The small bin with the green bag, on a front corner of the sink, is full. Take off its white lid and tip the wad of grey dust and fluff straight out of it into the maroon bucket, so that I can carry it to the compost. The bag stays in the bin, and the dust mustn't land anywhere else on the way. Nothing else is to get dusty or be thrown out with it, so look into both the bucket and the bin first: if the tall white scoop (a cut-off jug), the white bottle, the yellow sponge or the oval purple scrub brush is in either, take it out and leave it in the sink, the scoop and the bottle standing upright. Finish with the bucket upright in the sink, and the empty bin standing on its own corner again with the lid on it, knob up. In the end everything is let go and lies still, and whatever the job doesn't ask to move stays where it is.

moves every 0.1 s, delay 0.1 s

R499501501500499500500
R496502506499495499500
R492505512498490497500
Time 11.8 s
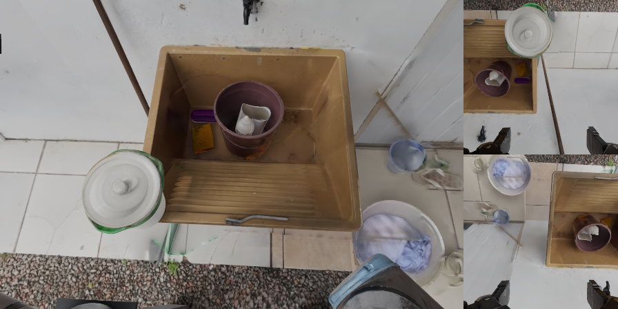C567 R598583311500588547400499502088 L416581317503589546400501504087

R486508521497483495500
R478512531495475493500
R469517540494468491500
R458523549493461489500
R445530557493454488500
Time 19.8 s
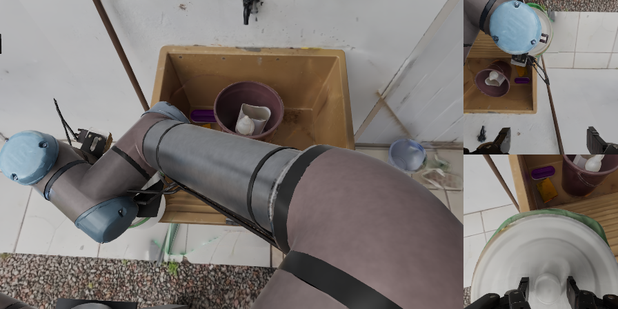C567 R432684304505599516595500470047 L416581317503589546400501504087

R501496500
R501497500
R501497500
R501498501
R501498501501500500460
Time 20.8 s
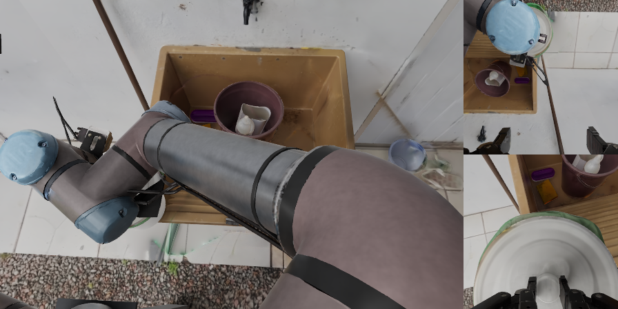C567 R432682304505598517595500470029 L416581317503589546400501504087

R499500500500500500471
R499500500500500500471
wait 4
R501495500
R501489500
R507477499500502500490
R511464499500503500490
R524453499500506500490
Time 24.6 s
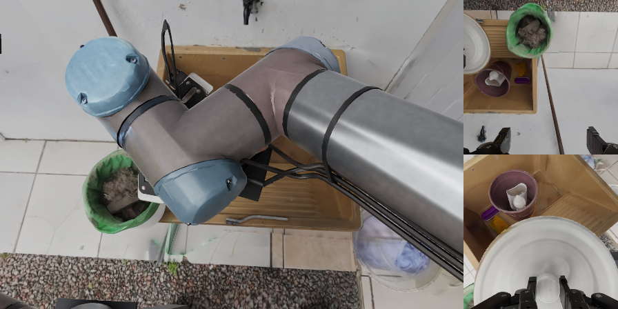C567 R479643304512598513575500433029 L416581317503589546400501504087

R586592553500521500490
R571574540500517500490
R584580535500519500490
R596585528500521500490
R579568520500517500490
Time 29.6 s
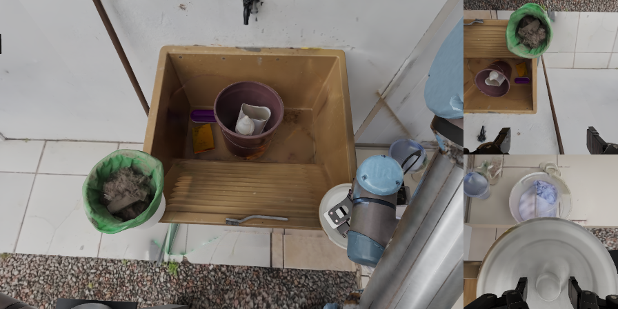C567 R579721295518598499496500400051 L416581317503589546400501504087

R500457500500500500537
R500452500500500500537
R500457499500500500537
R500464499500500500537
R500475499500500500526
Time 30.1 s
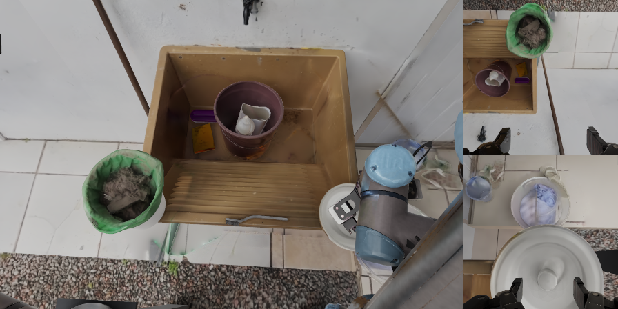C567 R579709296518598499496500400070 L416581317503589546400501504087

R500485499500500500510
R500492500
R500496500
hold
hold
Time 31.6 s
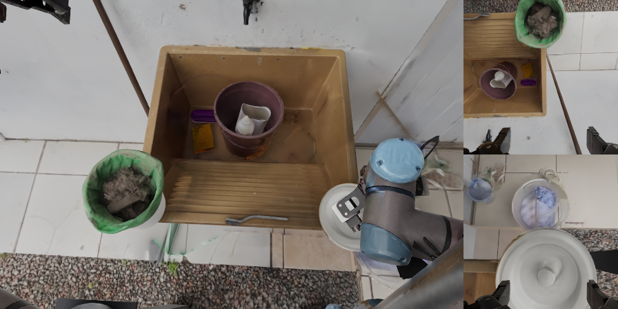C567 R579704295518598499496500400087 L431591340504592539400501509087

L570568575491505501500
L576583576490506501500
L562570560492505501500
L571588563491505501500
L578606562490506502500
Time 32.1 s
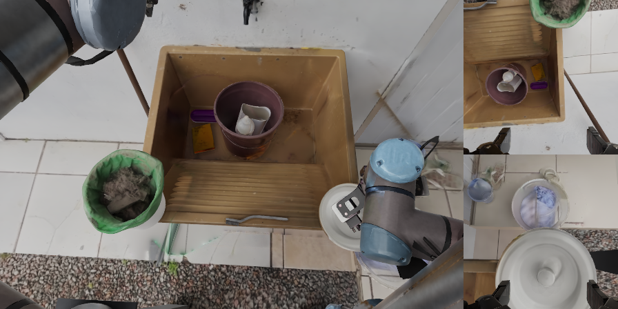C567 R579704295518598499496500400087 L451609361505595530401501514087

L563588549492504501500
L570608548491505502500
L551582533494504501500
L559603533493504502500
L565624530491505502500
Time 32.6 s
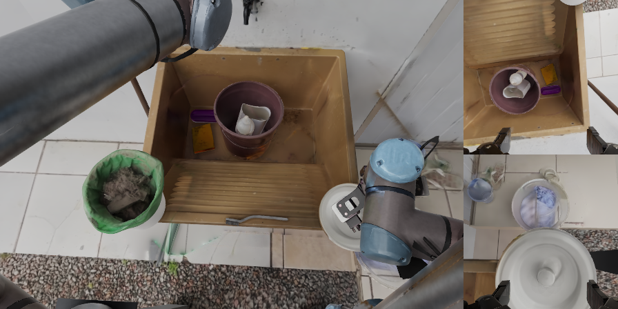C567 R579704295518598499496500400087 L472640378505598521402501520087

L553604523493504502500
L557622519492505502500
L541591511494503502500
L544608507493504502500
L545622501492504502500
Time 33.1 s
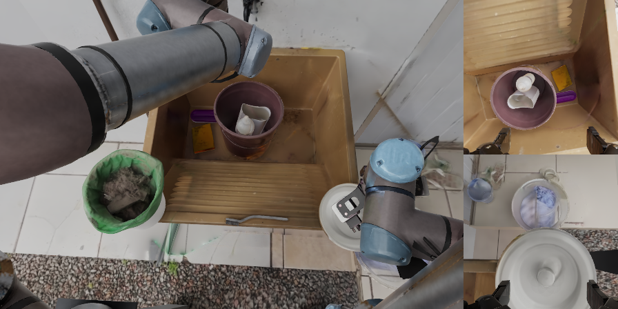C567 R579704295518598499496500400087 L488673385503599513403500524087

L536600500494503502500
L535610494493503502500
L532612490494503502500
L530615485493504502500
L526609483494504502500
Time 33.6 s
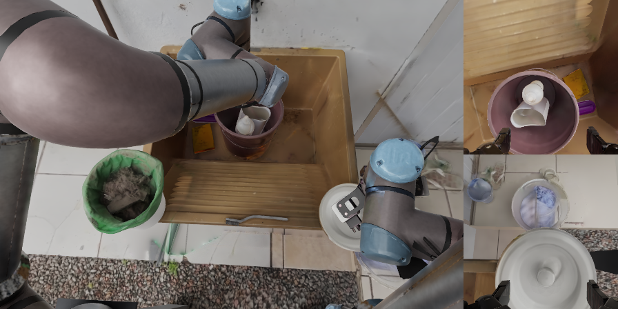C567 R579704295518598499496500400087 L499705385502600506404500527087

L520593483495503502500
L514570486496502502500
L509545490497501501500
L505527494
L503514497
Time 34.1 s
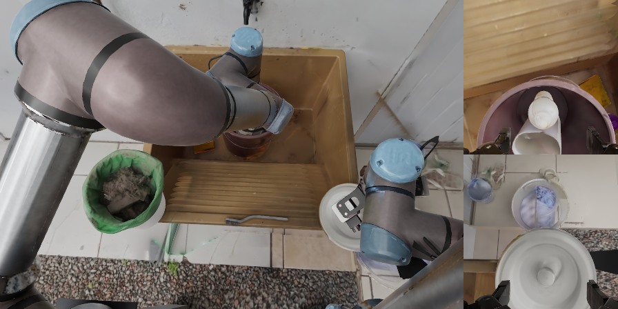C567 R579704295518598499496500400087 L505730380500600501405500530087

L502507498
L501504499
L501502499
hold
hold
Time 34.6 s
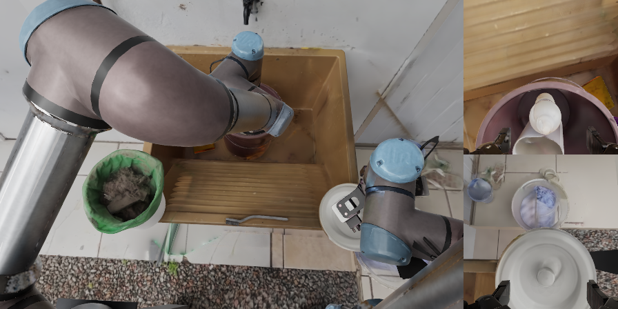C567 R579704295518598499496500400087 L505733380500600500405500530087

hold
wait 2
L500503502500500500469
L501507504500500500469
L501513505500500500469
L501517505
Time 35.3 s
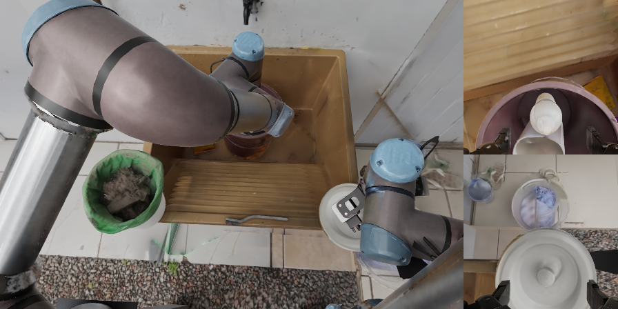C567 R579704295518598499496500400087 L506734380500600500405500530080

L501521505500500500482
L500519505
L500521504
L500521503
L500523503
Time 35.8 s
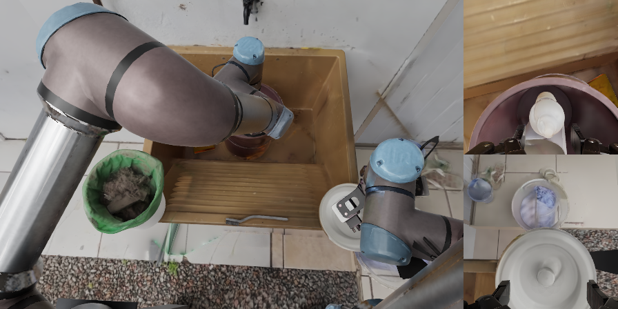C567 R579704295518598499496500400087 L506739381500600500405500530056

L500521502
L499520502
L499518501
L499513501500500500460
L499509501500500500460
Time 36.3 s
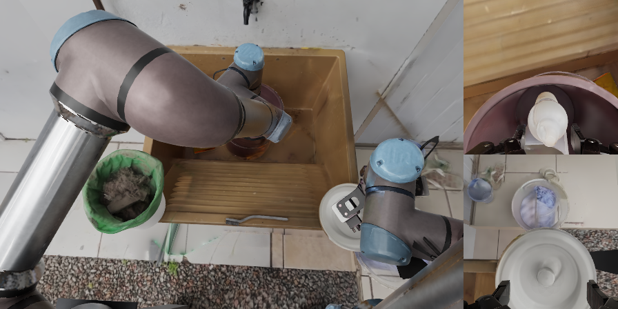C567 R579704295518598499496500400087 L507746382500600500405500530056

L499505501500500500460
L499503501
L499501501500500500460
L499501500500500500470
L499501500500500500470
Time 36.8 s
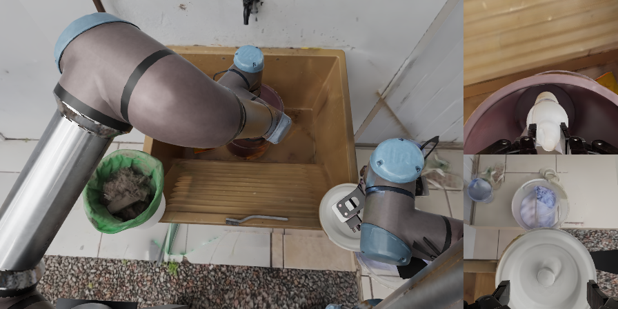C567 R579704295518598499496500400087 L507747382500600500405500530029

L499501499500500500470
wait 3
L498501499
L498494499
L498488499
L499472499
L499456499
L501436501
L500422501
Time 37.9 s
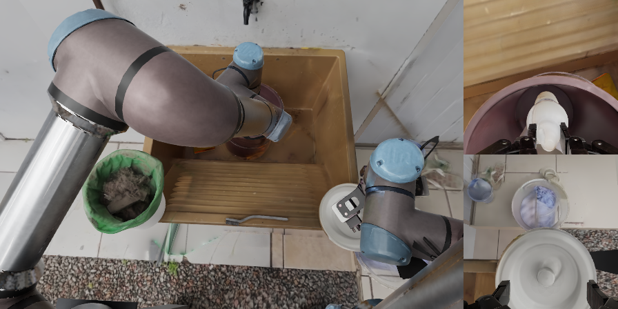C567 R579704295518598499496500400087 L506743382500600500405500530029

L500413500
L500407500
L500428500
L502429501501502500490
L504430502501503500490
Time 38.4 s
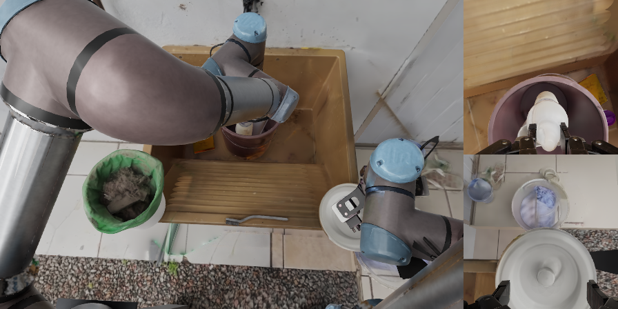C567 R579704295518598499496500400087 L506719382500600500405500530029

L510430505500508500490
L517431508500512500490
L526437514500519500490
L533444518500524500490
L538450520501528500490
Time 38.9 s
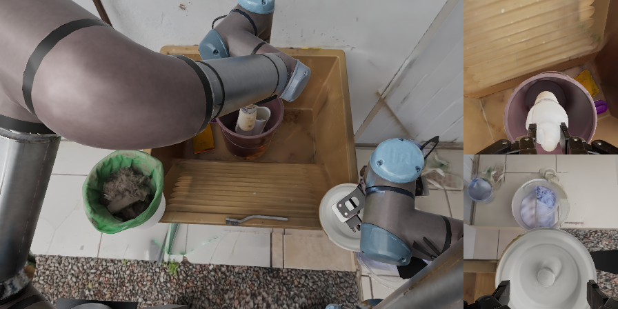C567 R579704295518598499496500400087 L510701384500600499408500539029

L542453522501530500490
L543456523501532500490
L544459523500532500490
L544461523500533500490
L544461523500533500490
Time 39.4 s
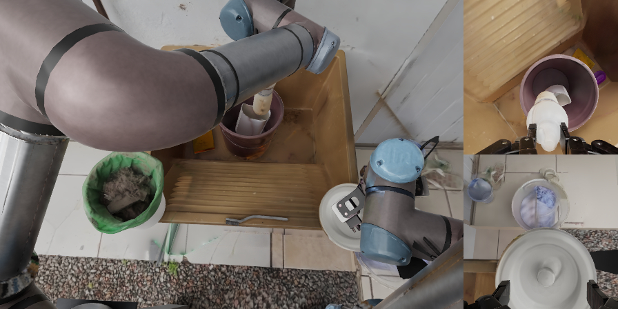C567 R579704295518598499496500400087 L522687391500600500424500565029

L544461523500533500490
L544461523500533500490
L544461523500533500490
L544461522500532500490
L544461522500532500490
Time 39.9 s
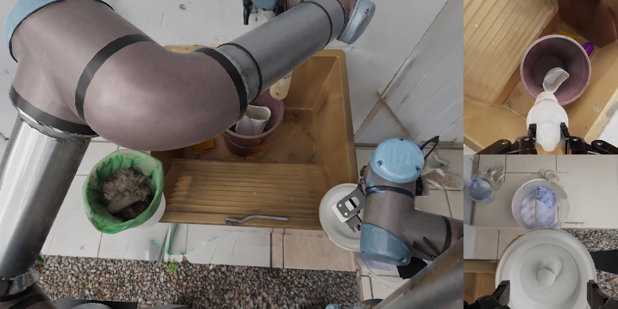C567 R579704295518598499496500400087 L535676398500600500451500587029

L544461522500532500490
L541463521500531500490
L538466519500529500490
L530472515500523500490
L523478511500518500490
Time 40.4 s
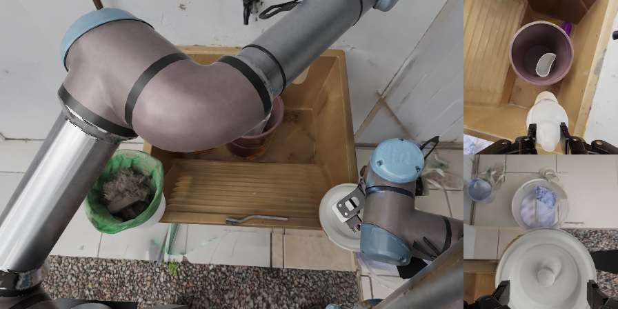C567 R579704295518598499496500400087 L548665405500600500481500598029

L515485507500512500490
L509491503500507500490
L505495501500504500490
L503497500
L501498500
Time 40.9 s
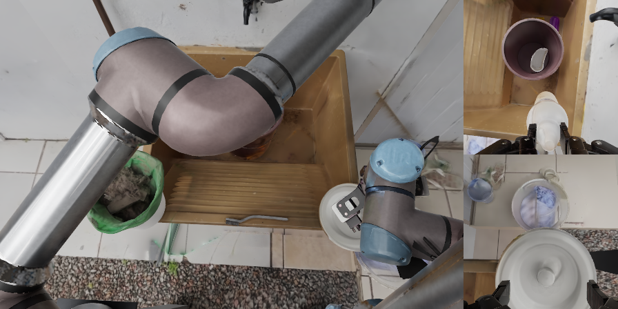C567 R579704295518598499496500400087 L553661408500600500494500600029

hold
hold
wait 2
L502509501500502500490
L505534505500507500490
L509570509500515500490
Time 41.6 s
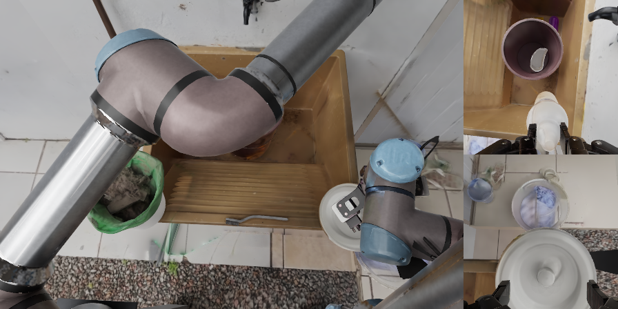C567 R579704295518598499496500400087 L553661408500600500495500600029

L511612511500524500490
L510648510500532500490
L506625507500526500490
L502640502500530500490
L499603500500522500490
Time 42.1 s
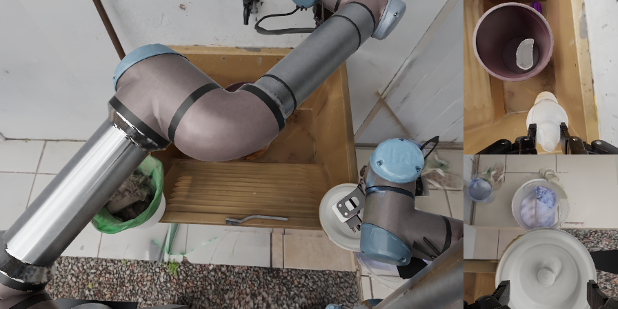C567 R579704295518598499496500400087 L556688410500600500516500599029

L495618496500525500490
L491625492500527500490
L492601492500521500490
L490597490500521500490
L491576490500516500490
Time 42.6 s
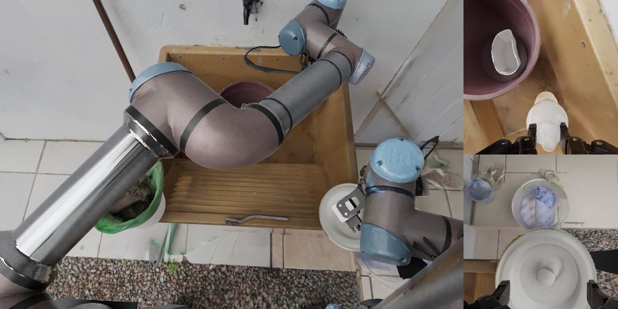C567 R579704295518598499496500400087 L555726409500600500543500590029

L493554493500512500490
L495534495500507500490
L497519497500504500490
L498510498
L498506499
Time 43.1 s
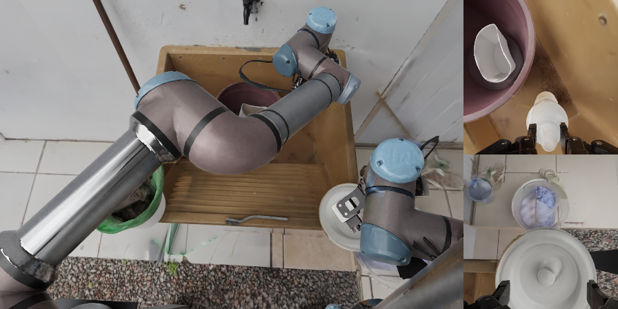C567 R579704295518598499496500400087 L553741408500600500553500585029

L499503499
L499502499
hold
hold
hold
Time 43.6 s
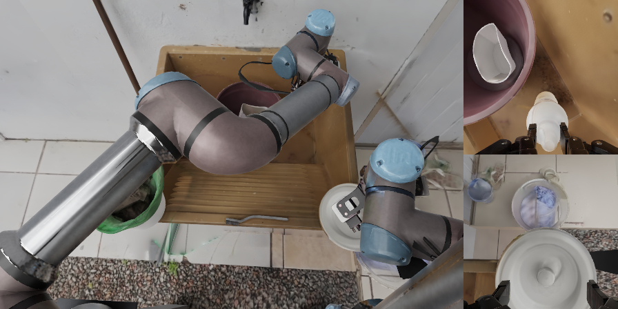C567 R579704295518598499496500400087 L553742407500600500554500584029

hold
L500498501
L501498501
L501498501
L501498501
L501498501
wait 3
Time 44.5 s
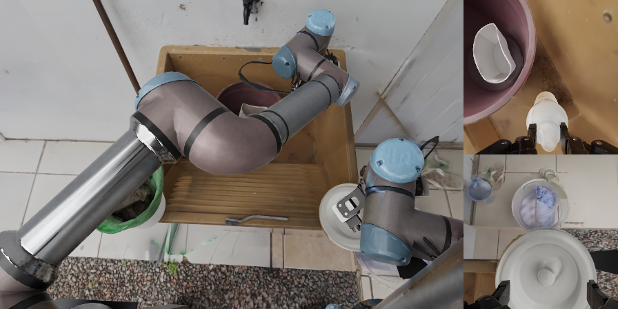C567 R579704295518598499496500400087 L553742407500600500554500584029

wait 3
L499504500
L499507500
L499511500
L499516499
L499517499
L499516499
L499512500500500500522
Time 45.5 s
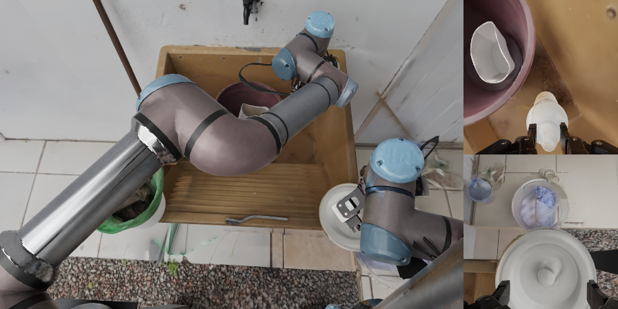C567 R579704295518598499496500400087 L553745407500600500554500584029

L499509500500500500522
L500506500500500500522
L500504500500500500522
L499503500500500501518
L499504499
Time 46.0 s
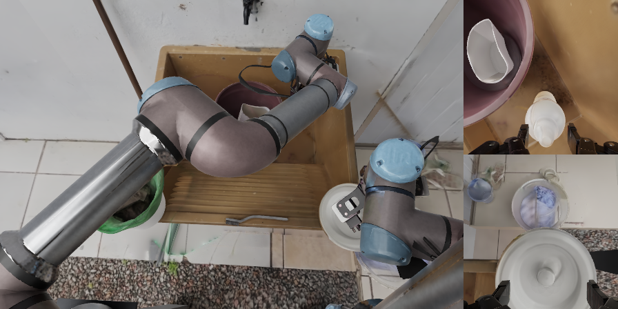C567 R579704295518598499496500400087 L553746408501600500554500584048

L499503499
L499502499
hold
hold
hold
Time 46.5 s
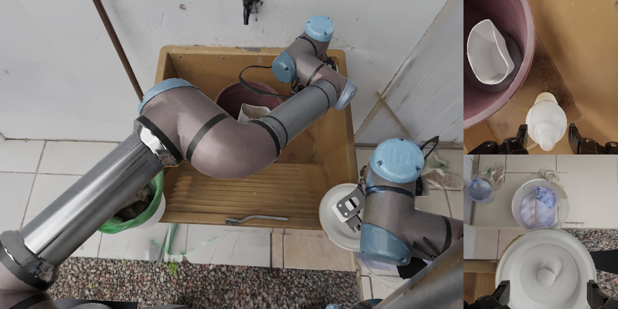C567 R579704295518598499496500400087 L553747407500600500554500584051

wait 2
L500493500
L500487500
L499471500
L499455501
L491442499501497499536
L482433498502495498536
L468431496503491498536
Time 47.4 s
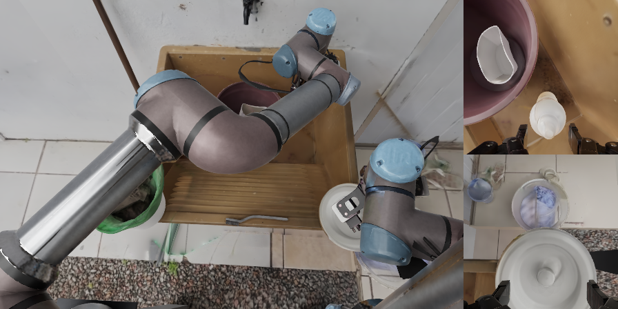C567 R579704295518598499496500400087 L552741407499600500554501584051

L455431494505488498536
L443434491505485497524
L435437489506483497508
L448452491505487498500
L450457492505487498500
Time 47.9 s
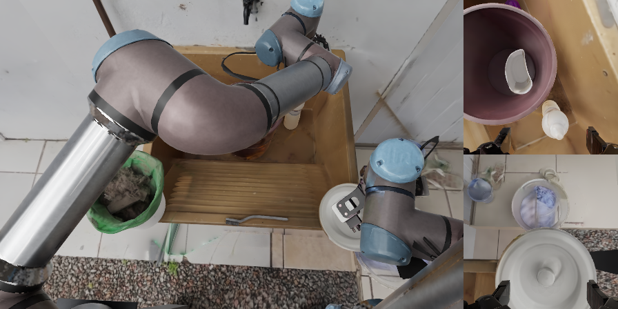C567 R579704295518598499496500400087 L539720405501600504542496590086

L453461492505488498500
L459466494504489498500
L465471495503491498500
L476479497502494499500
L485486499502496499500
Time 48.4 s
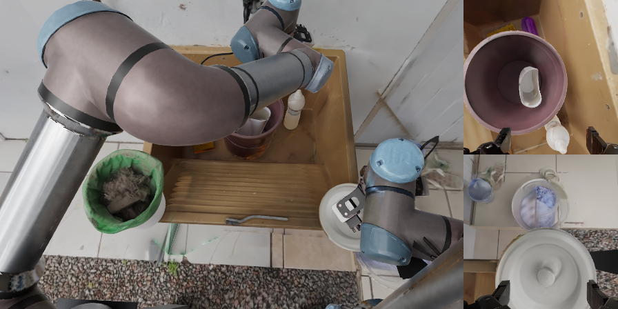C567 R579704295518598499496500400087 L526709402502600508531491595086

L492491500
L496494501
L498496501
L499496501
L499497501
